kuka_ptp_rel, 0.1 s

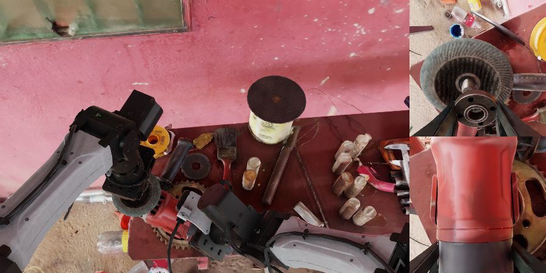R joints 50 98 49 -4 -6 -7, 247 11 51, 30 51 -80, 86 -52 -1, 57. L joints -30 109 95 -72 -3 -98, 327 128 136, 8 1 -100, 92 -38 7, 38. Camera 25 1 844, 49 -2 -87, -8 -100 -2

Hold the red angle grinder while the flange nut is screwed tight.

R: GRIP(15.4)
L: PTP_REL {A1 -0.01, A2 0.06, A3 0.10, A4 -0.06, A5 -0.03, A6 -0.01}
L: GRIP(27.3)
